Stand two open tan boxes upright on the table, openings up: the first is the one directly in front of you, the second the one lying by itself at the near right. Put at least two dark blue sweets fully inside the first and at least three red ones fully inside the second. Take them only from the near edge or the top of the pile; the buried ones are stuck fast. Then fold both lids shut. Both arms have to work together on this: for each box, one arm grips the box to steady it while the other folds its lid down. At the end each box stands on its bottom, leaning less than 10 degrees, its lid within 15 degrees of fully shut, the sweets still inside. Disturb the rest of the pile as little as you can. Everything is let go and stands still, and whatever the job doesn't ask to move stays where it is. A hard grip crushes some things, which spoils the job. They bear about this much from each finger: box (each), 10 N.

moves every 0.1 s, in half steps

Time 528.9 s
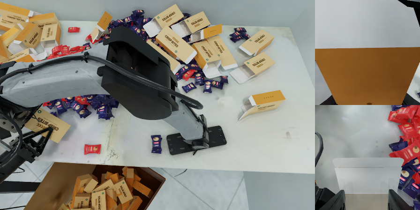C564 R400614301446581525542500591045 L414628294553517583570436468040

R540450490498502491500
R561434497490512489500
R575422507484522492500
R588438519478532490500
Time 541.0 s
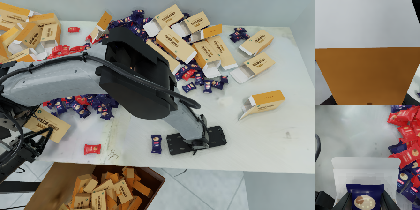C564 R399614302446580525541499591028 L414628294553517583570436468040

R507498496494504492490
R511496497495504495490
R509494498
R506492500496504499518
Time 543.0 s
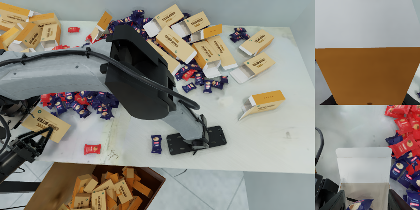C564 R403609301451584523543500590045 L414628294553517583570436468040

R507462496502498507500
R505466495502500507500
R505476497
R502492501
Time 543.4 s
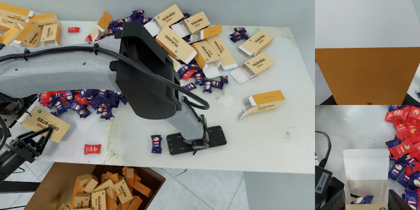C564 R404604300448582524542501591045 L414628294553517583570436468040

hold
R499508502
R499508502
R499508502
R499508502
R500508500
R500506500
R500506500
R499506502
R499506502
R500506500
R499506502
R500506500
R500506500
R500506500
R500506500
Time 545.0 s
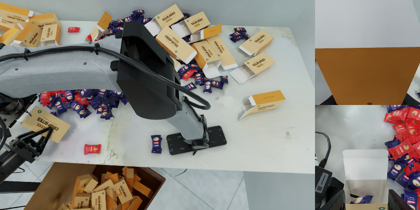C564 R404604301448582524543500590045 L414628294553517583570436468040

R527498507497508497519 L498504499505498512500
R557488513493518496519 L497508497509496521500
R583480515491526494510 L492510498513494530500
R567462511494520500500 L494508498510494525500
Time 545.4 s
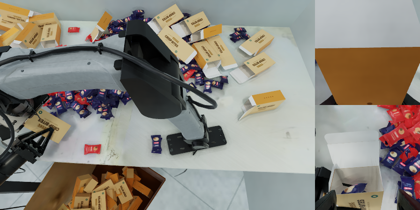C564 R411607301455585525549500587063 L414629294551518584575443466040

R569450522494524507500 L490508497511494528500
R574460532495528505500 L490508497513492530500
R586474541492532500500 L488508497514492535500
R589478546492534500500 L488506497515492537500
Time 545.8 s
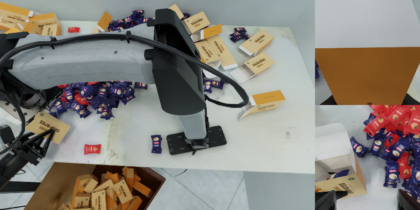C564 R421603305458586528560503580063 L413629294547519586582454465040

R591480547492536500500 L486506496517492538500
R590482542494534500500 L486506496515492537500
R589484540494534500500 L485510496517492539500
R591488540494534500500 L482510497516490541500
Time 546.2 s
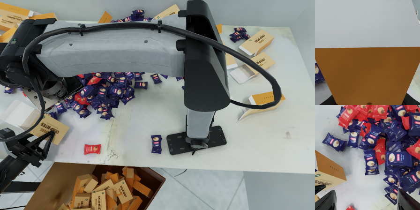C564 R434602312464588531572505569063 L412630293542520588589470464040

R589492540494534500500 L482508497516490541500
R590494542494534498500 L482508497517490539500
R591496540494534498500 L482504497517490539500
R589498538495534497500 L482504497517490538500
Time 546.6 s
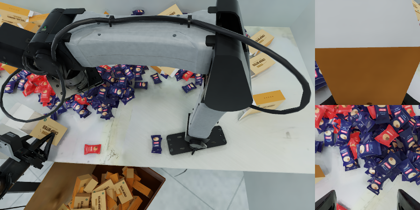C564 R447603318472590534583506555063 L411631292536521591593488465040

R594500537495534497500 L486510498513492528500
R594502535497532497500 L490518499510494519500
R594504535497532495500 L492526500507496514500
R595504533497532495500 L494530498505496512500
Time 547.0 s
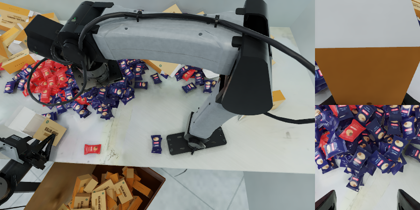C564 R460605324480591536592505540063 L411633292533521592594498466040

R595504533497532495500 L494528498504498507500
R597506532497530495500 L496528499503498505500
R600506530497530495500 L496520501
R599506526498528493500 L494510500
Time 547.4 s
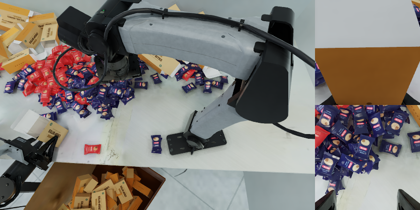C564 R474606330488592537597503523063 L411637291533521592594500466040

R597508523498528493500 L496502501
R596510519498528493500 L494504500
R598510519498528493500 L494504500
R597510517500528494500 L494504500
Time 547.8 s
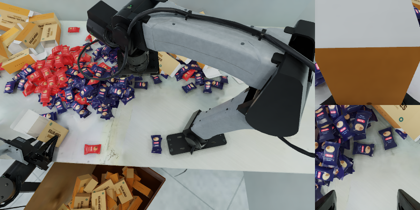C564 R488608335497593537600501507063 L411637291533521592594499466040

R598510513500526494500 L494506500503496505500
R598512511500526492500 L494506498
R599512509500526492500 L496504499
R597512507501524490500
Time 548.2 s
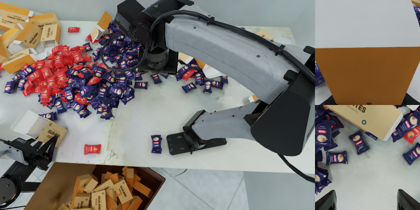C564 R503610338505593536599499488063 L410637291532520593595501467040

R598512503501524490500
R595512502501522490500
R596512498501524490500
R594514496499524489500
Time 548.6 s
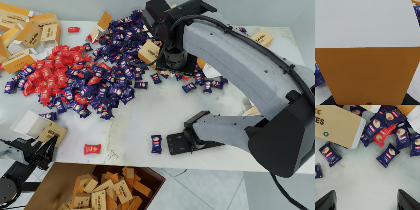C564 R518613339514593535596496471063 L410637291531520593595502468040

R586512494501522490500
R587512492501524490500
R587512492503526490500
R576510493502524492500
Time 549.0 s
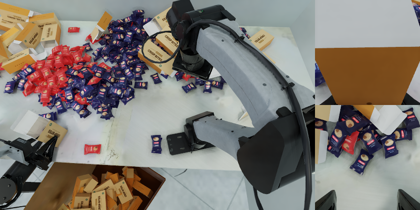C564 R532615339523592530588493454063 L410637291531520593595502468040

R576508493502524492500
R579508492504526491500
R568508493504522491500
R569506489504524491500
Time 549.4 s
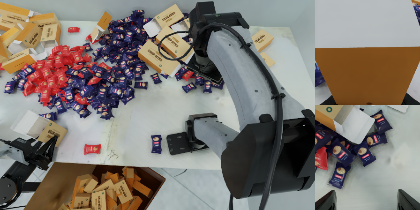C564 R544617337531591526579491439063 L410637291531520593595502468040

R575506489504528491500
R565504490504524493500
R568504487504524491500
R571502488504526491500
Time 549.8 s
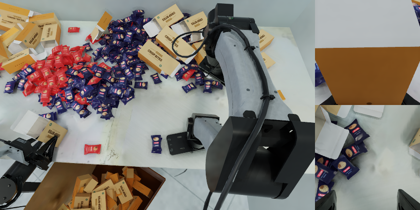C564 R553618336536591522568490428063 L410637291531520593595502468040

R561502487504522493500
R566500486504524491500
R572502486503526490500
R562504485502522492500
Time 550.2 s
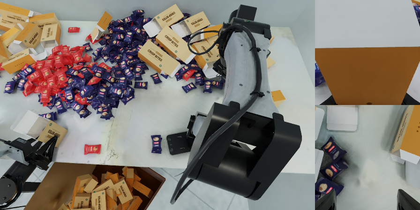C564 R566618332543589515551490415063 L410637291531520593595502468040

R566504484502524492500
R571504481502526492500
R566502484502524492500
R566502486502522492500
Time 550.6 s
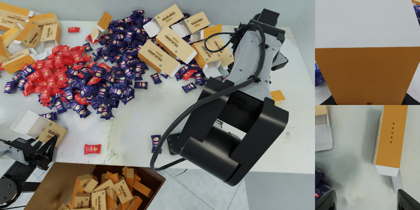C564 R576620329547588508536489407063 L410637291531520593595502468040

R560500491504516491500
R558498490504516491500
R551496493506514491500
R539502494503508495500
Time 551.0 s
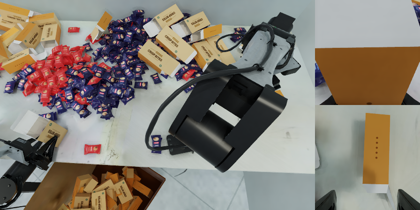C564 R585621326549587503525490404063 L410637291531520593595502468040

R530506495501504496500
R522510495
R516512496501500498500
R514514495500500500500
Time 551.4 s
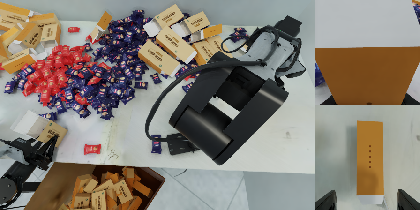C564 R588622325550587502522489403063 L410637291531520593595502468040

R514514495500500500500
R512514495500500500500
R509512496
R504508501
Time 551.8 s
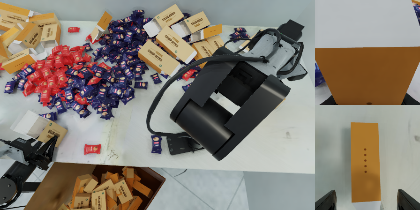C564 R590624324550587500520488403063 L410637291531520593595502468040

R501504502
R499502502
R499504502
hold
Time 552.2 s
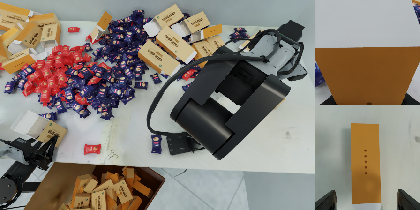C564 R590624324550586500520488403063 L410637291531520593595502468040

hold
hold
hold
hold
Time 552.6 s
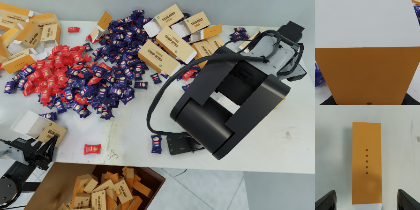C564 R590625324550587501522489403063 L410637291531520593595502468040

hold
R519518507503500497500 L500500500500500500532
R540538514506498493500 L500500500500500500532
R545554512503500495500 L500500500500500500519
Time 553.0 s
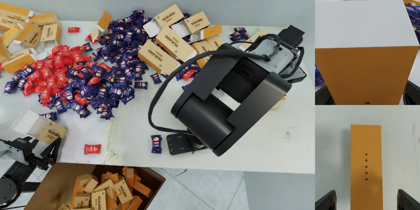C564 R592629324550586501521489403063 L410637291531520593595502468071

R541558511
R529544508501498498500 L488502489499498502500
R522534504500500500500 L476504475500496506500
R515518504 L469500467500496506500
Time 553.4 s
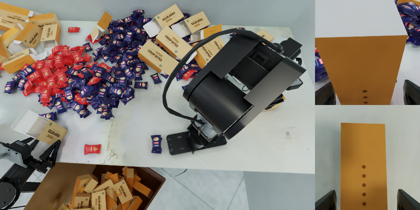C564 R596636324550587500521488403063 L410637288533521592594501467072

R509510504 L467498467502494507500
R503504505 L466500472502492507500
R501504502 L467500475504494509500
R499506502 L467504475502498515500
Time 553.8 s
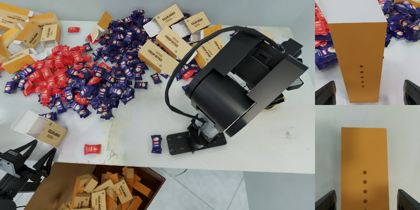C564 R597637324550587501521489403063 L408637282533522592594500466072

R500506500 L467508475499500520500
R498504499499500502484 L474516473494506530478
R498502499500500500484 L479520470490512539478
R500500500500500500491 L487526470485516550488
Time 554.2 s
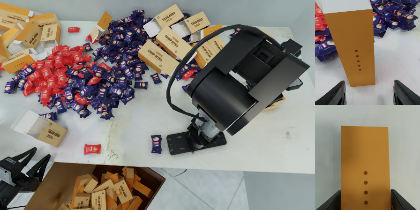C564 R597637324550587501521489403048 L408637277536529589592508461051

L498526468482518555500
L510522470481520557500
L514520471480522561500
R500500500500500500492 L521514474478524562500
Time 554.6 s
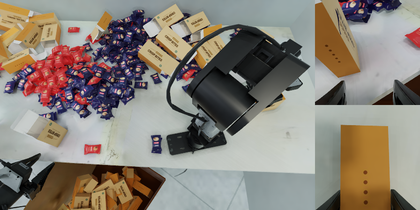C564 R597637324550587500521489403046 L413638271537545582585521451051

R500498500500500500492 L529508477478524562500
L537500485476524560500
L539498492474524559500
L539498500474526559500
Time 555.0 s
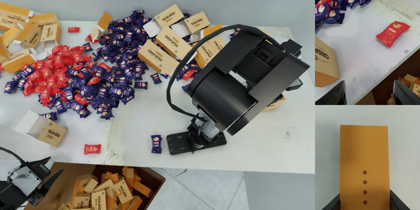C564 R597637324550587500521489403041 L424634268535561571574529439051

L539502502472528561500
L533508507470530560500
L531510508468532558500
L524512510467532555500
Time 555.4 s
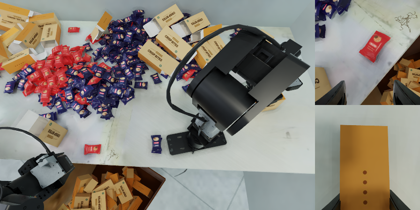C564 R597637324550587500521489403041 L435630270530576558560532427051

L520514509465532555500
L514518510464534553500
L508518510462534550500
L498520508460534550500
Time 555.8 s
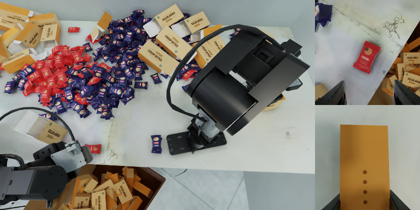C564 R597638324549587500521489403041 L442628274522588541544529415051

L497520505461534548500
L491522502459536545500
L485522500459538545500
L481522501460540543500
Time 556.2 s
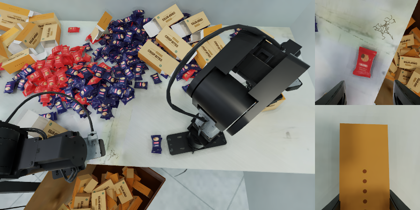C564 R597638324549587500521488403041 L447627277514596524526520405051

L481520503458540541500
L483522508462540536500
L485522509465538530500
L479522501471530523500
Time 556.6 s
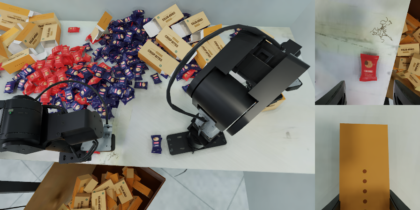C564 R597638324549587500521488403041 L450627281508599510508509401051

L476528496478522521500
L473534493483514518500
L481536495486510515500
L484538500488506513500
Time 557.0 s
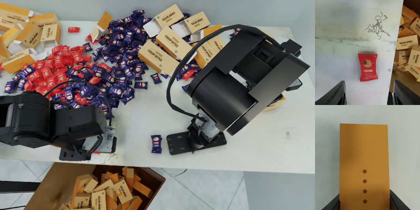C564 R597638324549587500521488403041 L450629281504600505501505400051

L484538504489502512500
L486538505489502512500
L486536505489500510500
L487532503489500510500
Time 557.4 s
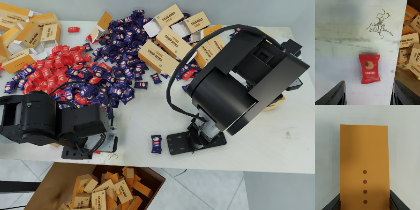C564 R597637324549587500521489403041 L449631282503600504499504400051

L488526499492500508500
L488526499492500508500
L486526496492500508500
L486526496491500510500
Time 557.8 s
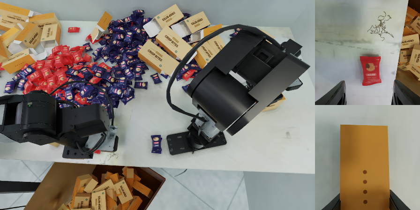C564 R597637324549587500521489403041 L450632282503600504499504400051

L485526496491500510500
L484524498491500510500
L486514498494500507500
L488504497
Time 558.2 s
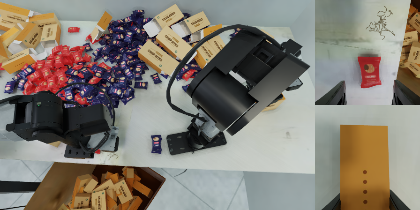C564 R597637324549587500521489403041 L449635282500600501499501400051

L493500496
L495498497
L497496497
hold
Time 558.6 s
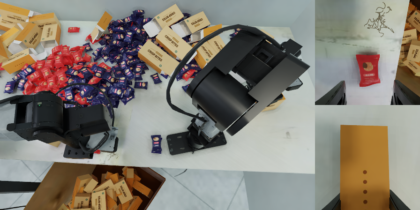C564 R597637324549587500521489403041 L448635282499600500499500400051

hold
L502496501
L502494501
L502494501
R500502500500500500506 L505516503501492496500
R500502500500500500506 L509534504502486492500
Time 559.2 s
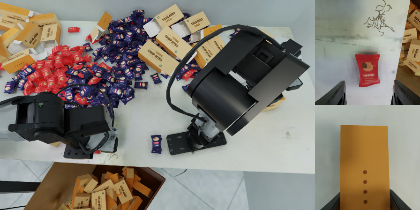C564 R597637324549587500521489403044 L447637282498600500499500400051

L513542507503484490500
R500500500500500500493 L516530508503486488500
R500500500500500500493 L522514510504488486500
L520510509503488488500
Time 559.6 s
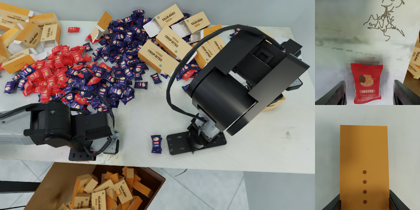C564 R597637324549587500521489403040 L446645282497600499504500400051

L514508508503490490500
L513506507502492492500
L507506506502492494500
L505506505501494496500
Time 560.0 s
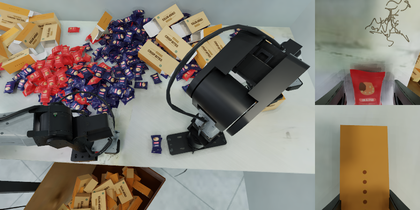C564 R597637324549587500521489403040 L446647282498600500506500400051

L501508504501494498500
L503506505501494498500
L505504505501494496500
L507502506501496496500
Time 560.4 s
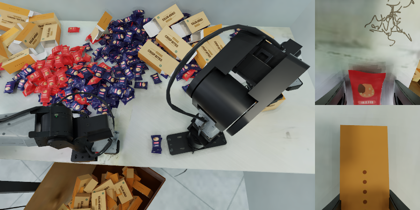C564 R597637324549587500521489403040 L446648281497600499506500400051

L507502506
L507498506501496496500
L507498506501496496500
L507498506
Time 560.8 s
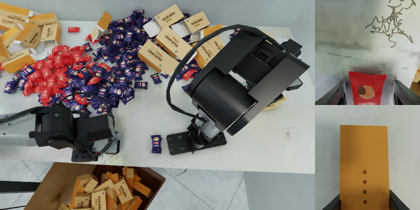C564 R597637324549587500521489403040 L446648282498600500507500400051

L505498505
L503498503
L501498502501498498470
L502498501501500498470
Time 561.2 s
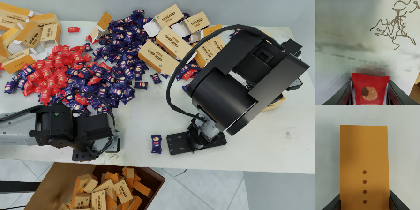C564 R597637324549587500521489403040 L447648282499600500508500400033

L500498500500500500483
L498498499500500500492
L498498499500500500492
L498498499500500500492
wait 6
R482476497496498507500 L495466497499502502490
R465452493495496513500 L491436494497502503490
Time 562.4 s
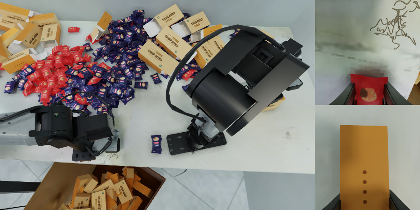C564 R596636324548587500521488403040 L446648282498600500508500400029

R434432514497486518500 L513404497497508487490
R403430533499474520500 L543380503496514468490
R388454533498472524500 L550388505496518460490
R390472519496478524500 L550406505496518460490
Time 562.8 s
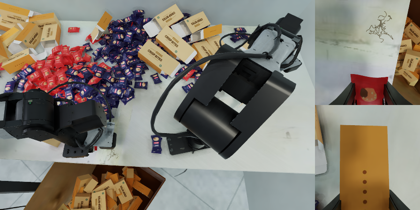C564 R585623331544589510536493407040 L449633282510599497505497400029

R399480509496484524500 L547426502495520464490
R428490500495490517500 L539454500497516472490
R432486501498492516500 L541452500497516472490
R425484501500490516500 L545442503498516468490
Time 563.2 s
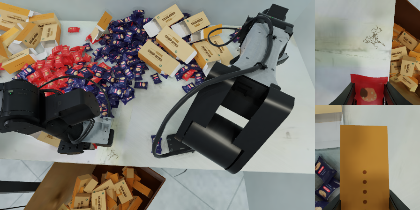C564 R574619334537592514545495411040 L452627282520598493498494400029

R411478510502484517500 L547430504497516464490
R433482503501490513500 L542436505498512468490
R433488497498492514500 L547428504499512465490
R425490495498490516500 L551424503499514463490
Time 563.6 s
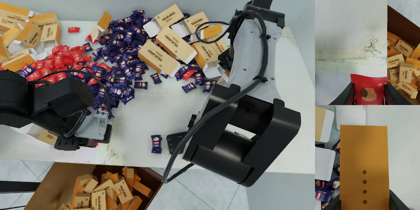C564 R563616336531593519554500416040 L455621283530595490494491401029

R410486497499486518500 L553416503500516459490
R433488495500492515500 L546426506501514465490
R432492491498494516500 L548424504501514463490
R424496489497490520500 L550422505502514461490
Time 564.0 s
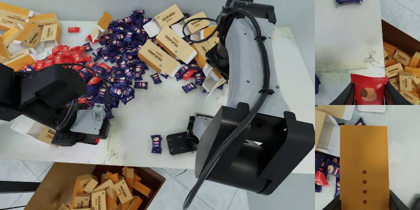C564 R551613337522595524561505421040 L459614283540591487489491401029

R407494490496484522500 L553416503503516457490
R433494489497492518500 L547422504503512464490
R432498484495492519500 L547418504504514462490
R426502481493490521500 L549416502502516459490
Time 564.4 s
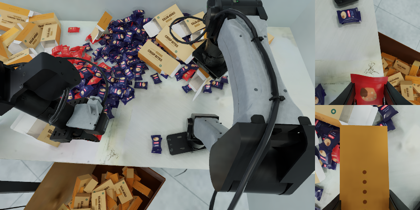C564 R539612337512596526568511428040 L463608284550585484484491402029

R408502480492484523500 L549412502503516457490
R430502484493490519500 L545420503504514462490
R433502480491492518500 L545416503504516460490
R428504475489490520500 L545412501503516457490
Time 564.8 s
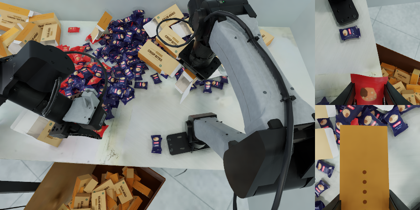C564 R527612336500597525574517435040 L466602284558579480478492403029

R412506471486484523500 L547406502504518453490
R436506475487490517500 L541418502504516460490
R439510472483492516500 L543420503505516458490
R432510468481488518500 L545424503505516458490
